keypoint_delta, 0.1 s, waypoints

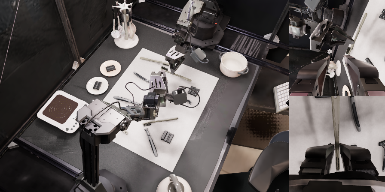R 126 911 748, -10 95 -29, -56 -29 -78, 8. L 79 846 674, 28 24 93, 15 95 -29, 28. Camera 989, 0 83 56, 100 0 0

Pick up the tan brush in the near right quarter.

R488498496494497491503501504 L521515503493505498499514498
